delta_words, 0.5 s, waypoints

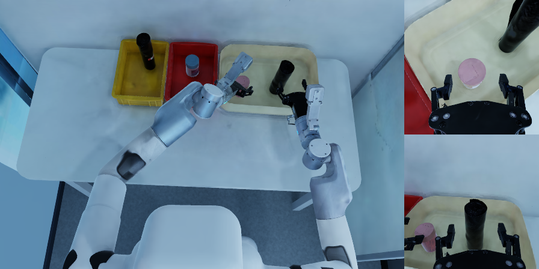R 301 978 538, -11 21 97, 99 0 11, 69. L 142 1041 581, 46 65 60, 79 0 -61, 69. Camera 1163, 1 94 35, 100 -1 0

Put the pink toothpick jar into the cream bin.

R right 0 tipaway 0 open 1 L left 10 up 35 near 11 tipaway 1 tipright 1 open 1
